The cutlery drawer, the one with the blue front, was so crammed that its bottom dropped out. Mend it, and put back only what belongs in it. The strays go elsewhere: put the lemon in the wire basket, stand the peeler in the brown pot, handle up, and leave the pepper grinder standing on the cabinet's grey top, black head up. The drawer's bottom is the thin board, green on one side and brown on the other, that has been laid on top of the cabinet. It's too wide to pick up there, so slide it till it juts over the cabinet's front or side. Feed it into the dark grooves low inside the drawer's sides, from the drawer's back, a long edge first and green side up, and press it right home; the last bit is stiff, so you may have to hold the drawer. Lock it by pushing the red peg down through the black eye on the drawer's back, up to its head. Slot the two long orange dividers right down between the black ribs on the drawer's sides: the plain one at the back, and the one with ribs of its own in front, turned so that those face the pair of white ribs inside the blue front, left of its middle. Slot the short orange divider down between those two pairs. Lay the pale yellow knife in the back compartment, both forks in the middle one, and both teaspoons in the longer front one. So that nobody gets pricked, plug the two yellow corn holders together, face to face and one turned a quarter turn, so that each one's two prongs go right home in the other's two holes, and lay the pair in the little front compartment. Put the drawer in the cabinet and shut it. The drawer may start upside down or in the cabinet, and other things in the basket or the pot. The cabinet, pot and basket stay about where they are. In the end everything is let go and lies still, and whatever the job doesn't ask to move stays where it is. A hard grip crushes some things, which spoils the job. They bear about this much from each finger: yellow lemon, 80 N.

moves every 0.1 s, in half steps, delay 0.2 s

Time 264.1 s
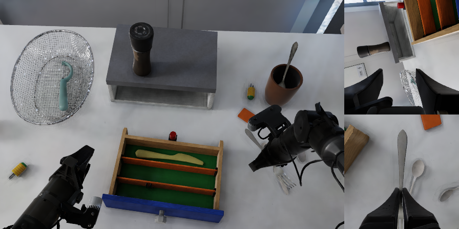C561 R561699331489598514585502553006 L459681324536534587472593475053

R416476488504462502496
R422476489504464502496
R418476487504464502496
R412478483503462500496
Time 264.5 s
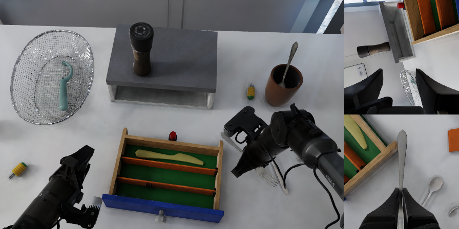C561 R549697330487598513573501568006 L459681324536534587472593475053

R419482485501466502496
R418484484501464502496
R417488482500464500496
R421488484500466500496
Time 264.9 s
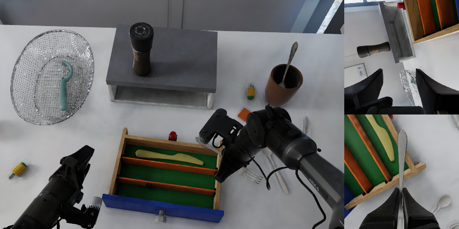C561 R536694328484598512559500581006 L459681324536534587472593475053

R418488481500464500496
R415488481498464501496
R421488481498466501496
R429488482500468500496
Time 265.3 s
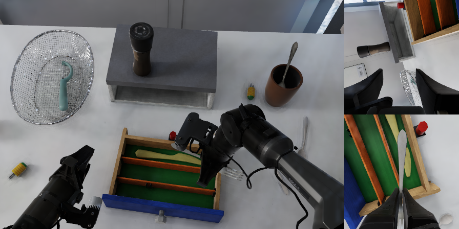C561 R523692326482598509543500590006 L459681324536534587472593475053

R439490482500472500496
R448492486498476501496
R457494488498480501496
R466494489500484503496
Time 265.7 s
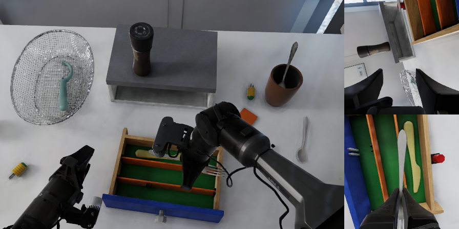C561 R513691324481598506529500596006 L459681324536534587472593475053

R470494488500486503496
R473494488500488503496
R473494488498490501496
R473496488498490501496
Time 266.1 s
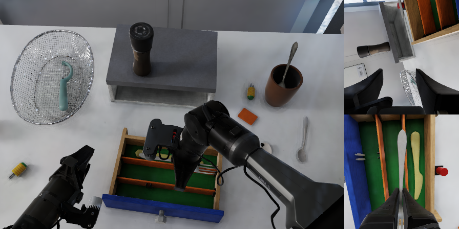C561 R509690324481598505521499598006 L459681324536534587472593475053

R473496488498490501496
R480496491500490503496
R485496491500492503496
R489498493500494503496
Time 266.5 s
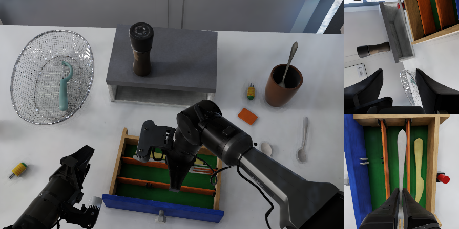C561 R505690323481598504518500598006 L459681324536534587472593475054

R489498493
R489498493
R489496493
R489496493
R491498492
R491498492
R491498492
R491498492
R491498492
R491498492
R491498492
R491498492
R492498493
R495498494
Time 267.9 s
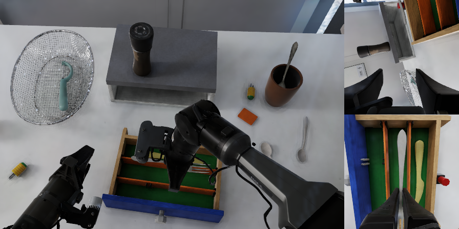C561 R505689323481598504516499599006 L459681324536534587472593475054

R497498497
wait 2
R499514498499500496496
R499530498498498491496
R500552500498498491496
R501566502499500493496
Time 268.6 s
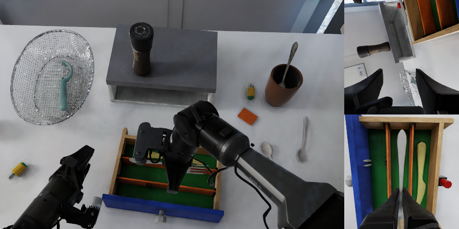C561 R504690322481598502514500599006 L459681324536534587472593475053

R503572503
R505576506
R505564506
R504552505
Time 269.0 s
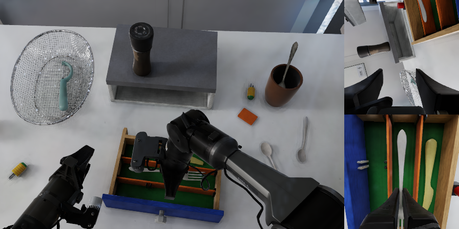C561 R503700321484599500514502599006 L459681324536534587472593475054

R503536503
R503524503
R503516503
R504510502
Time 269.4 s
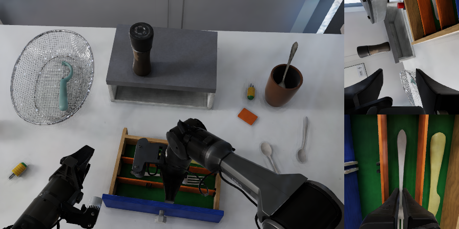C561 R503707322484599501515502599006 L459681324536534587472593475054

R506508501
R506508501
R506508501502498499514
R504508502502498499508
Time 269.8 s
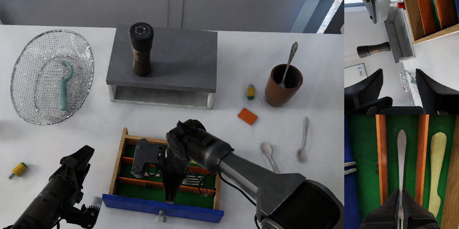C561 R503708322484599501514501599006 L459681324536534587472593475054

R504506502
R506506501
R506506501
R504506502
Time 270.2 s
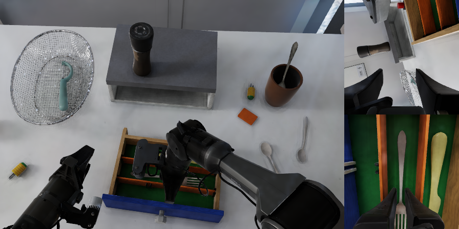C561 R503708322484599501514501599014 L459681324536534587472593475054

R504508502
R506492501
R508476501
R512444503
R516412507503496497500
R530408522506490495500
R543418532508484491500
R562448545509474485500
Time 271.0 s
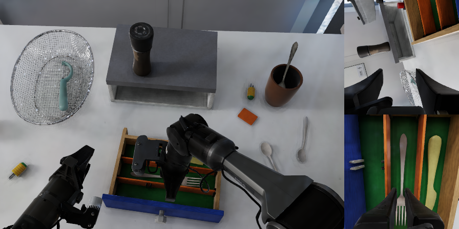C561 R504701322484599500512502599013 L459681324536534587472593475054

R574468554511468481500
R559482542509476485500
R559492545507474484500
R564500551508470481500
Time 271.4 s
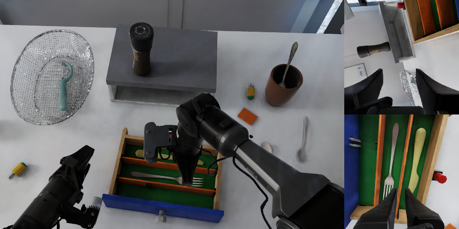C561 R512692328490599502499498600013 L459681324536534587472593475054

R558502546507474484500
R566504550508472481500
R568504553508468481500
R560504546506472482500
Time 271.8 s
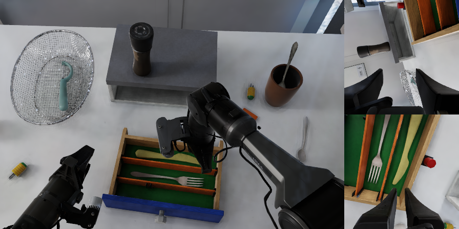C561 R520692335497600505483495598013 L459681324536534587472593475054

R566504550508470481500
R568504553508468478500
R560502546506474482500
R564502551508472481540
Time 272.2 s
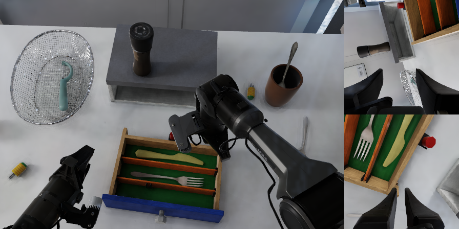C561 R529692343504600508467493594013 L459681324536534587472593475054

R568502556508468481540
R557502549507472484539
R563500552509470482520
R562500555512470483508
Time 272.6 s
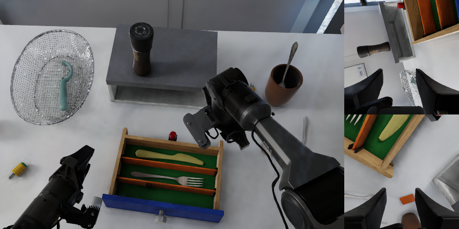C561 R538693350511599512451495587052 L459681324536534587472593475054

R558500553510472484500
R552500548509476485500
R545500541507478487500
R540500537507482487500
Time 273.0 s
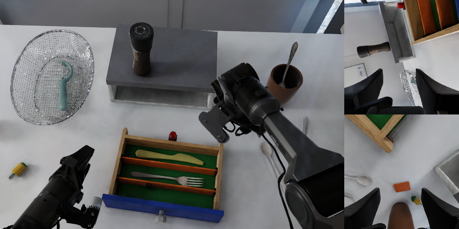C561 R547693357516597517438497578066 L459681324536534587472593475054

R535500534507484489500
R530500527507488492500
R526498526505490493500
R525498521505490493500
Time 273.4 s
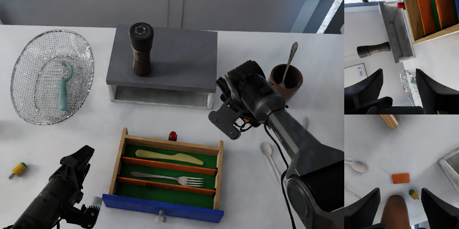C561 R552693361519596521430498572066 L459681324536534587472593475054

R525500521505490493500
R525500521505492493500
R523500520504492492500
R518502513503496495500
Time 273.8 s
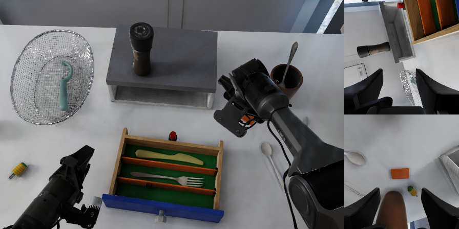C561 R554693364520595523426499568066 L459681324536534587472593475054

R514500512503498495500
R510500510
R509500508
R509498508
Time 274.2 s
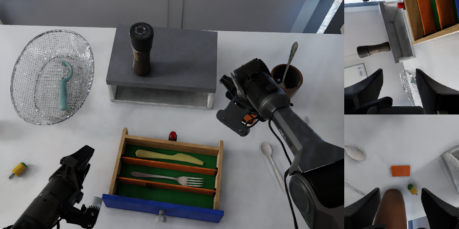C561 R555693365521595524425500566066 L459681324536534587472593475054

R509498508
R509498508
R508498507
R508500507
R508500507
R507500505
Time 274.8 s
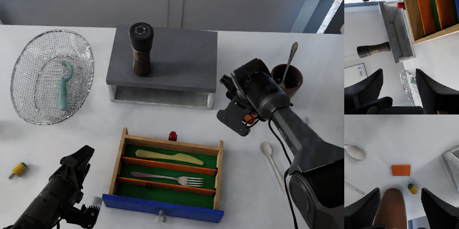C561 R556693365522595524425500566066 L459681324536534587472593475054

R507500505
R507500505
R507500505
R507500505
R507500505
R507500505
R505500503
R504500502
hold
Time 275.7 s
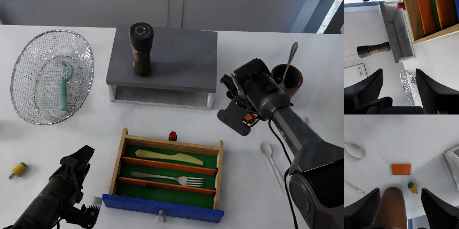C561 R556693366522594525425500566066 L459681324536534587472593475054

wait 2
R503512503
R504524505
R508552509500498500500
R510574510
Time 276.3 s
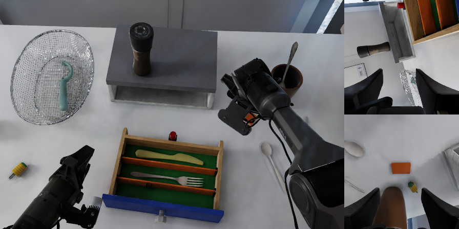C561 R556693366522594526424500565066 L459681324536534587472593475054

R512586511
R512584511498498501500
R509568508
R507554505
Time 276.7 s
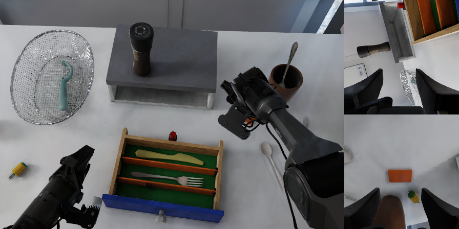C561 R558704369522594526424500564066 L459681324536534587472593475054

R503536500
R502526499
R502516496
R501514494
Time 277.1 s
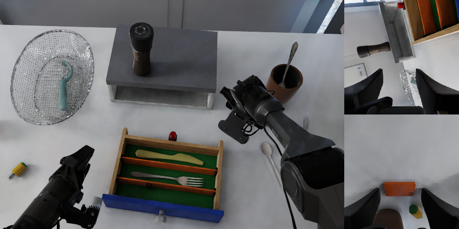C561 R559712370521594527423499564066 L459681324536534587472593475054

R501514492
R501514492
R501514492
R501514492
R501514492497502500460
R501514492497502500460
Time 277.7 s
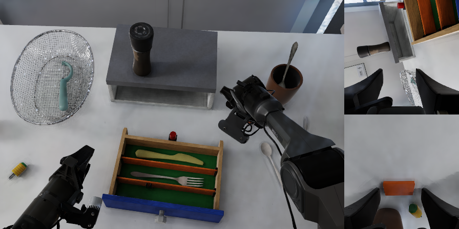C561 R559712371521594528423499564066 L459681324536534587472593475054

R501514492497502500460
R498514491497500500460
R498514491497500500460
R498514491497500500460
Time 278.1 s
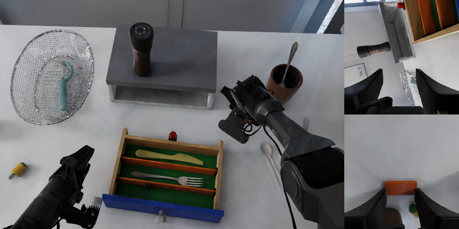C561 R559712371521594528423499564045 L459681324536534587472593475054

R500500490
R500486490
R498456488
R498426488
R497420493
R495428497
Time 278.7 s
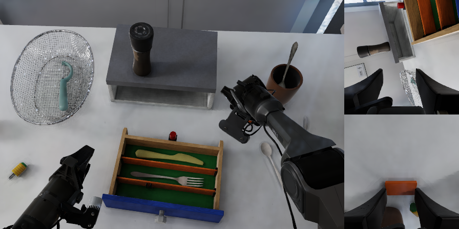C561 R560710370522594527423500564045 L459681324536534587472593475054

R496456495
R497476493
R497484493
R496486495
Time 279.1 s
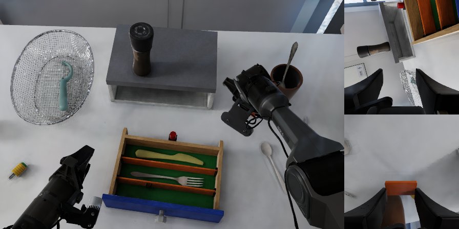C561 R560702370522594527423500564045 L459681324536534587472593475054

R496486495
R496486495
R496486495
R496486495
R496486495
R497488497
R499492498
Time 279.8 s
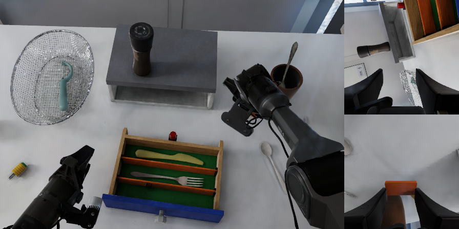C561 R559701370522594527423500564045 L459681324536534587472593475054

R497496500
hold
hold
hold
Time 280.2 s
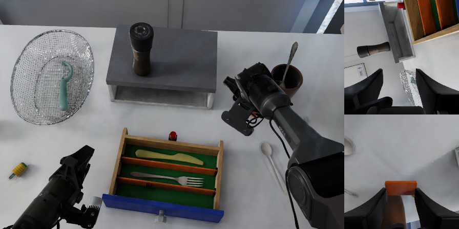C561 R559700370521594527423499564045 L459681324536534587472593475054

R502492499501506504490 L501502507496496498472
R505486496503510507490 L500504516492494493472
R511470491507522515490 L502508534482486487485
R517460486509532521490 L505510547474480480500
R521458481508540527490 L507516553470476475500
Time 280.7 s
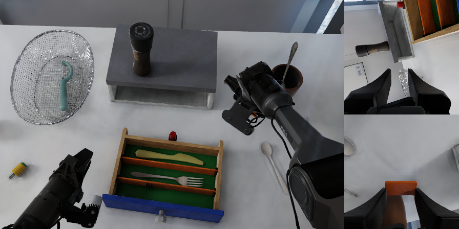C561 R559698370520594527425497566045 L459681325535535587474593473027

R522460477507542528490 L507518553466474473500
R521462475507542528490 L513520548465474472500
R520462474507542528490 L518520545465474472500
R519462472508542529490 L524520540466476471500
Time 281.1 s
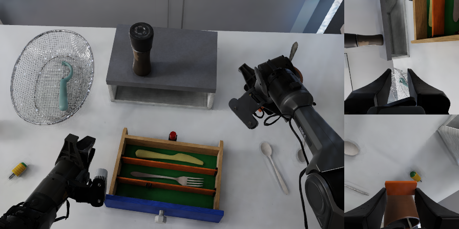C561 R563689368513594530441483579045 L460683333529545585490589456026

R517462471507542531490 L529520536465478469500
R516462472507542531490 L535520531465478469500
R516460475508542529490 L540518527465480469500
R514460473508542529490 L544518523464480468500
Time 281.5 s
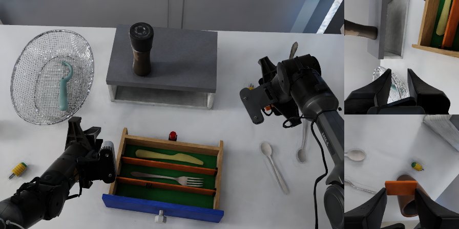C561 R566681363505594533463471588045 L463685339525555579510580441026

R513462472508540532490 L548516521465480466500
R513462472508540532490 L552516517465482466500
R513462472508540532490 L555514515465484466500
R512460473508540532490 L561512512464486468500
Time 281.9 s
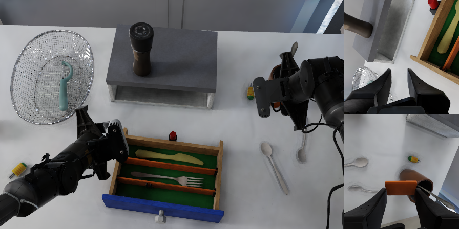C561 R568673359498593538489462592045 L470687344526565571530565430026

R510460474509540534490 L566508509462486466500
R509462473509540534490 L571506505462486466500
R509462473509540534490 L572504501462486469500
R510460474509540534490 L573502498463490470500
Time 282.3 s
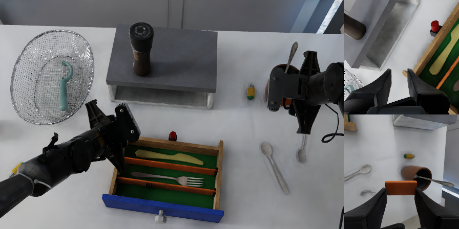C561 R570665354491590543515458590045 L479688346533572561548543423026

R508460475510540535490 L574500497462492469500
R507460474509540537490 L579496493462492469500
R507460474509540537490 L582492491462494466500
R507460474510538538490 L584488486462494466500
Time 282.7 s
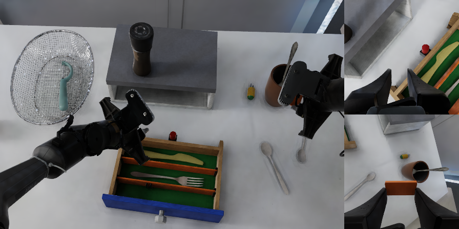C561 R571658348485585550540459582045 L489688347541577549558519421026

R506460472510538538490 L587486484461496467500
R506462472510538538490 L587480481460498466500
R504462473510538538490 L589476477460500466500
R504462473510536538490 L590472474460502466500
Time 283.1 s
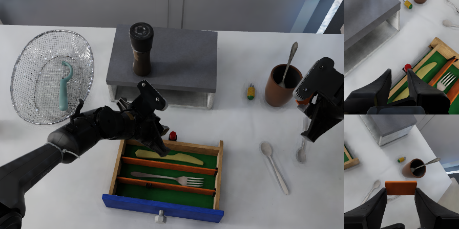C561 R572650343480579558563465569045 L501686346553577536563493423026

R503462472511536540490 L590468471458502467500
R503462472511536540490 L587464468459506468500
R503460472510536541490 L586460467459506468500
R502466473508534542490 L585454462459510468500
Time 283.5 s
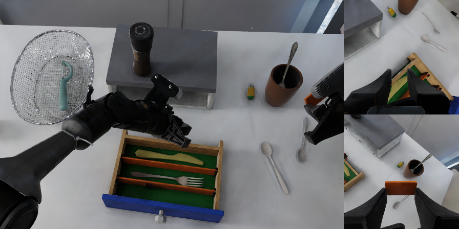C561 R572643337477571566581476554045 L514681344566572521561466428026

R500472474507532541490 L583452459459512468500
R495486481501532540490 L577448456461514470500
R494496487497532541490 L572446455462514472500
R492508493490530542490 L557456462470512478500
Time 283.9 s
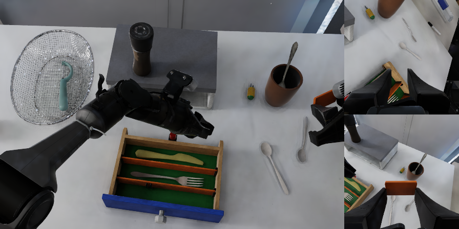C561 R571636332475563574592492538045 L526675341577564505552443437026

R490518500485530542490 L542466469478510482500
R487528503481528541490 L527478479487508487500
R484534505478528540490 L517486483494506492500
R481538508477526542490 L513490487496506495500
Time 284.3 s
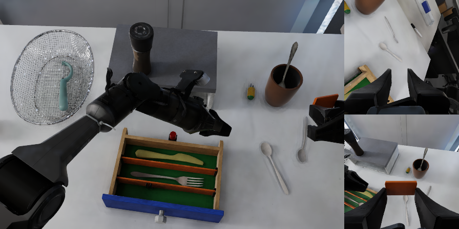C561 R570636330474561575596514522045 L533669337583555493543428445026

R482542509475526543490 L510492490497506497500
R480546511474526541490 L510492490497506497500
R480548511471526541490 L510492490
R480548511471526541490 L508494491
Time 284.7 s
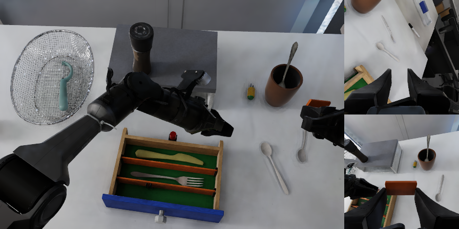C561 R566639330471564572593535507045 L534669336584554492542427446026

R480548511473526543490 L508494491
R479550509473526543490 L508494491
R479548509473526540490 L508494491
R480548511473526540490 L508494491
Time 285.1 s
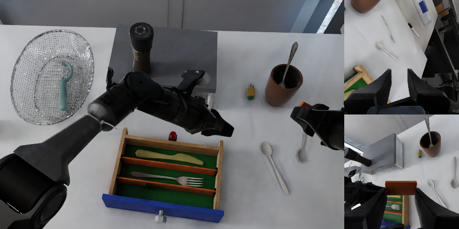C561 R563644330466566567583554488045 L534668336584554492542426446026

R482546512473526540490 L508494491
R482548512473526540490 L507494492
R480546511473526540490 L508496494
R482546509473526540490 L505496496
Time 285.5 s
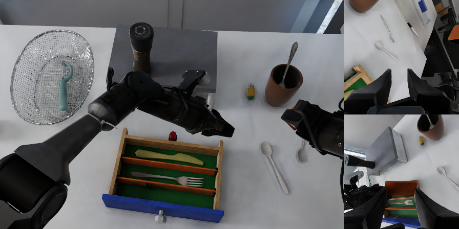C561 R560648331460567563568567470045 L535668336584553491541426446026

R482546509471526541490 L503498497
R482548509471526541490
R482548509473526540490
R482548509473528540490
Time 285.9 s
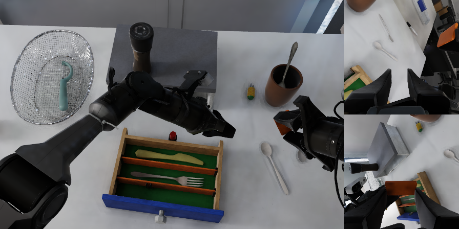C561 R556653331454566559547575453045 L535668335584553490540426446026

R482548509473528540490
R482548509471526541490
R481548508470526539490
R479548506470526539490
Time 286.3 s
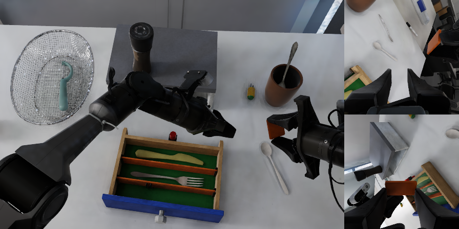C561 R554658332448563557524575439045 L535668335584553490540426446026

R481548505470526539490
R481548505470526539490
R482548507470526539490
R484548505472526538490
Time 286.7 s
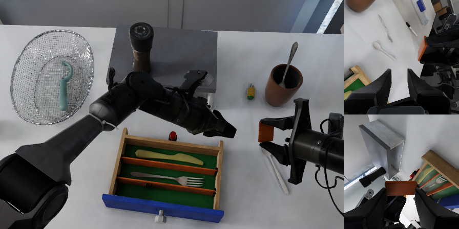C561 R551663333442559556500569427045 L535668335584553490540426446026

R485544504473524534490
R486540501478518528490
R488536502480516523490
R490536500481514521490
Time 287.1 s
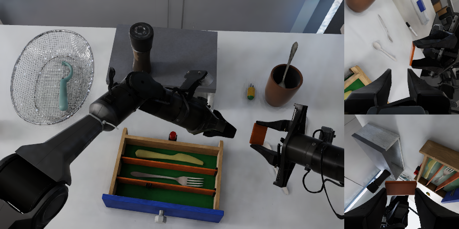C561 R548667334438554557478558421045 L535668335584553490540426446026

R490536500479514519490
R492534499481512518490
R493534498483512517490
R493532498484510515490
